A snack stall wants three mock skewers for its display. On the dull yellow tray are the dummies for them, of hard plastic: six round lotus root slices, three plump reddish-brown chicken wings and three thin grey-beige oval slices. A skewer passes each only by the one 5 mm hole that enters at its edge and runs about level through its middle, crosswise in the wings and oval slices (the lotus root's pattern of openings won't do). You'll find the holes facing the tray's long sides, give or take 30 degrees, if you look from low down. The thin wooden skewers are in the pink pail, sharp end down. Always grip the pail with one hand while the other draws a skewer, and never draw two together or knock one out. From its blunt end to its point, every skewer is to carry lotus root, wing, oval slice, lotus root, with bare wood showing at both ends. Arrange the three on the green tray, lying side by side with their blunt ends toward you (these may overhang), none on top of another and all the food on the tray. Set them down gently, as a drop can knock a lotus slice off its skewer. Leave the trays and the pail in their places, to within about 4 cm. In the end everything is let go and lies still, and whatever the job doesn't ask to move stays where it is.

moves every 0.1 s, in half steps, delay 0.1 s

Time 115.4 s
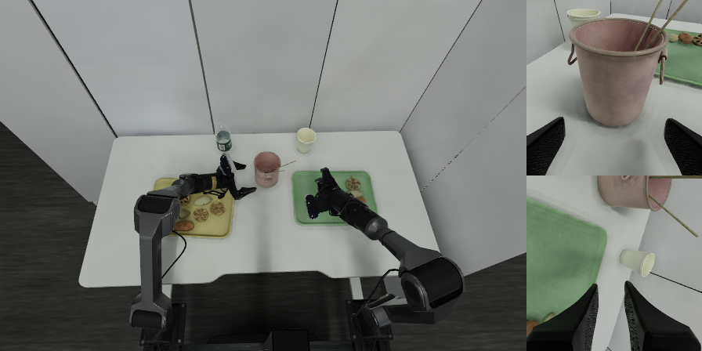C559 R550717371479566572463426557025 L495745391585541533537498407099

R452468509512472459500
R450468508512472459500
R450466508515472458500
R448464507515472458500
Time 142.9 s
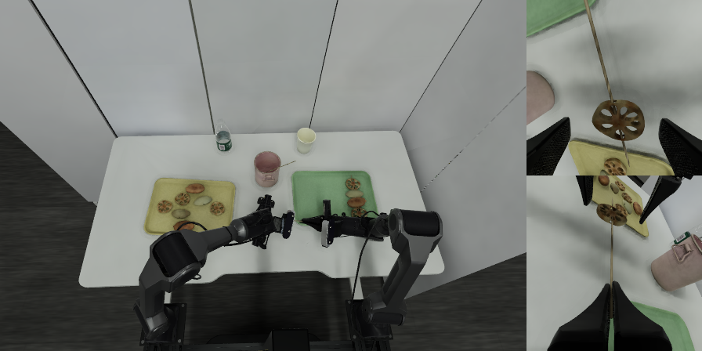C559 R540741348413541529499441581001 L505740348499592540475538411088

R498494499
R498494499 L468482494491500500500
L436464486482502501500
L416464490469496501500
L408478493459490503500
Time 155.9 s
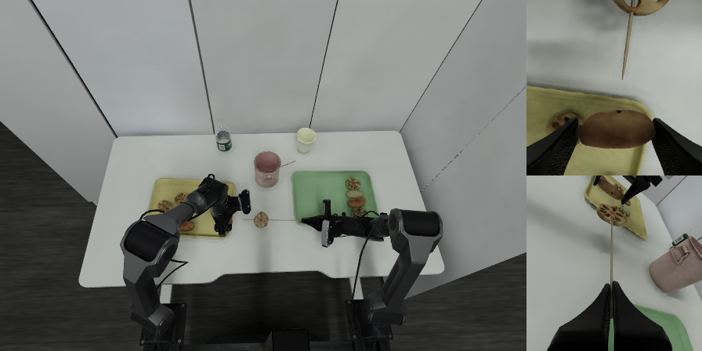C559 R540740348413540529500441581001 L475744349505600501507501400072

L510498502
L510496502500498500500
L509498504
L509498504497498501500
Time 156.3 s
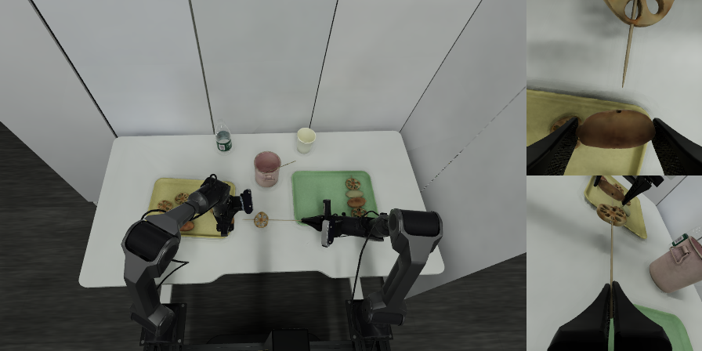C559 R540740348413540529500441581001 L477744349506600502507501400072

L506500501
hold
hold
hold
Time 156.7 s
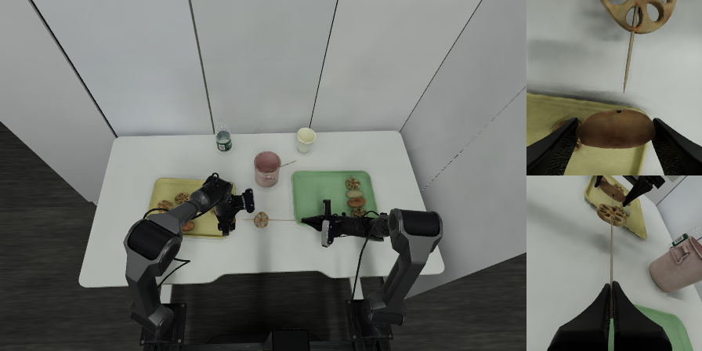C559 R540740348413540529500441581001 L478744349505600500507500400072

hold
L505500498
L508500497498496499500
L512500497
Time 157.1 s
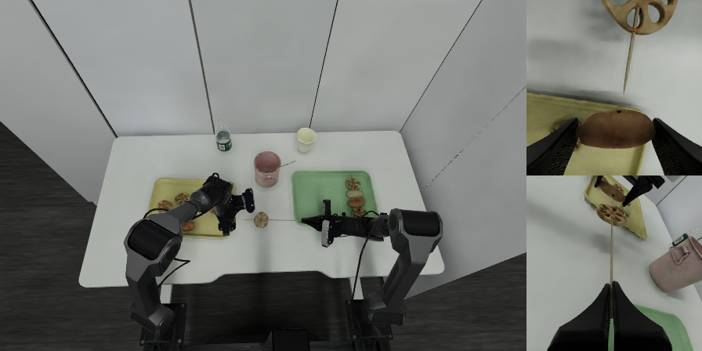C559 R540740348413540529500441581001 L479744349505600500508500400072

L512500497496498500500
L512500497
L510500498
L508500497
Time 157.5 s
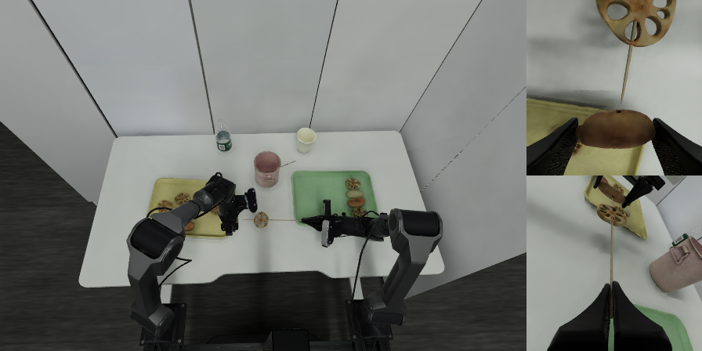C559 R540740348413540529500441581001 L481744349505600499509498400072

L509498500497500501500
L509498500
L509498500496500500500
L510500498
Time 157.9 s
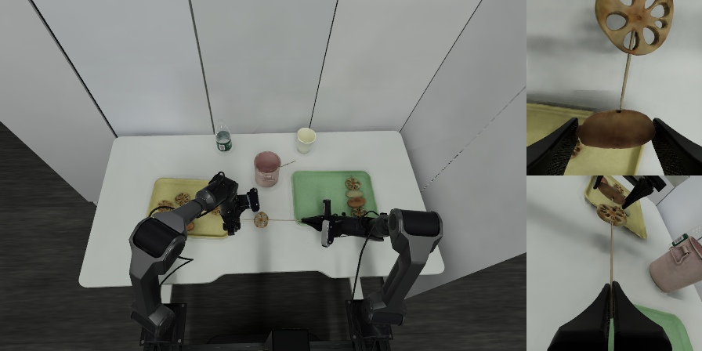C559 R540740348413540529500441581001 L482744349505600497509497400072

L510500498
L512500499496500500500
L513498500
L516498499
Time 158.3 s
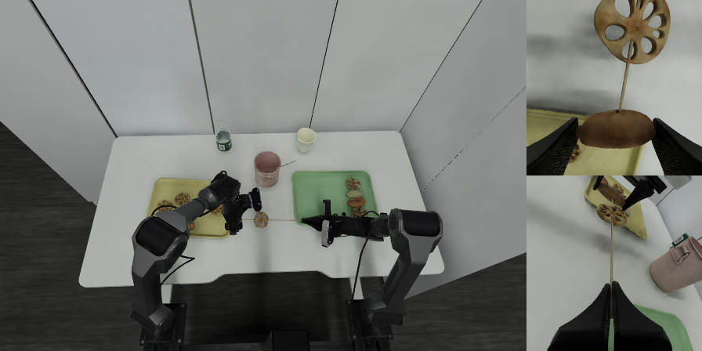C559 R540740348413540529500441581001 L484744349505600495509495401072

L519498498503500499500
L527498499513500500500
L535498501527498499500
L541494501535496501500
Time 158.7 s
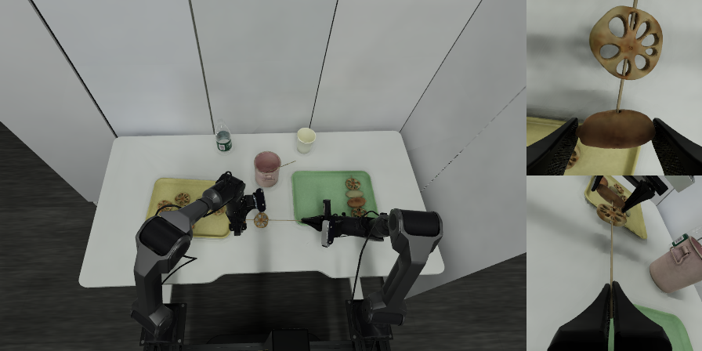C559 R540740347413540529499441581001 L488744348505600499509498400072

L543488502539496502500
L544486500539496502500
L539486500536496503500
L533486500531496503500
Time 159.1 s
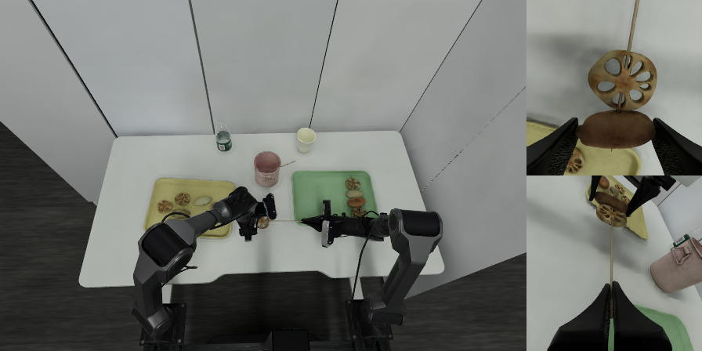C559 R540741347413540528499441581001 L496743348501598519511518402072

L527488499526496501500
L522488501522498501500
L520490500520498500500
L520490500518500499500
